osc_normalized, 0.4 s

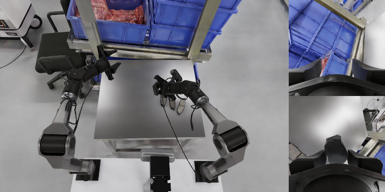R 380 -43 161, 39 56 -73, 40 61 68, 39. L 451 161 314, 72 -65 -23, -47 -22 -85, 56. Camera -81 36 948, 47 -1 -88, 1 -100 2

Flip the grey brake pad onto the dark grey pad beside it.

[-0.001, -0.079, -0.200, -0.408, -0.154, 0.133, 1.00, -0.002, -0.007, 0.000, -0.002, -0.001, 0.004, -0.32]
